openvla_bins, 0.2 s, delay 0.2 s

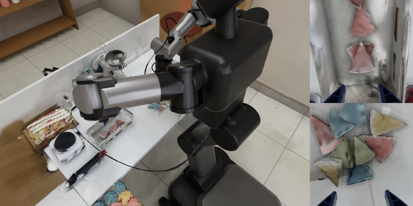R 50 -87 1236, 0 63 77, -60 -62 50, 50. L -267 101 1067, 0 64 77, 74 52 -43, 34. Camera 1011, 0 -63 -77

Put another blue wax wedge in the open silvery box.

134 138 150 128 128 128 124 128 128 128 128 128 128 84
